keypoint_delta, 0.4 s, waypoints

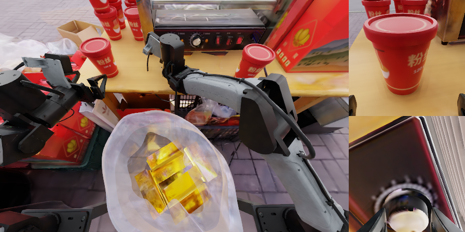R -9 273 513, 1 0 100, 40 -92 0, 42. L -281 272 306, 17 16 97, 99 -1 -17, 98. Camera 344, 1 87 49, 100 -1 0

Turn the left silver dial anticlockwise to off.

R500501502515530498473473501 L500500500505500499496500501
